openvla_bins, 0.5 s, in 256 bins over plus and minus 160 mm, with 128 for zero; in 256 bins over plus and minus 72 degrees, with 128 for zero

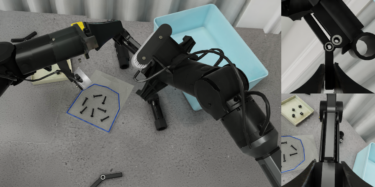R 21 -69 581, -47 -28 84, 65 -75 11, 30. L -56 -131 540, 89 -38 25, -37 -28 89, 9. Camera 714, 11 -50 -86

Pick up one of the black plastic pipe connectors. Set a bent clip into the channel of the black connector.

129 128 128 128 128 128 0 128 129 133 128 128 128 0
